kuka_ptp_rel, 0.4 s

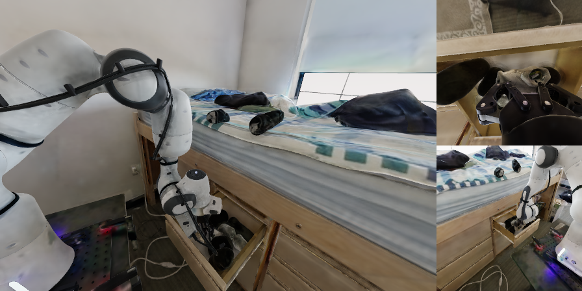R joints -5 48 2 -133 1 188 -11, 485 -16 -526, 11 1 -99, -10 99 0, 54. Camera 253 -428 120, 52 76 -39, 84 -54 6

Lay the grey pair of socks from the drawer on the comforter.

PTP_REL {A1 -1.28, A2 -9.65, A3 1.11, A4 -4.09, A5 -0.14, A6 -5.51, A7 0.11}
GRIP(14.4)
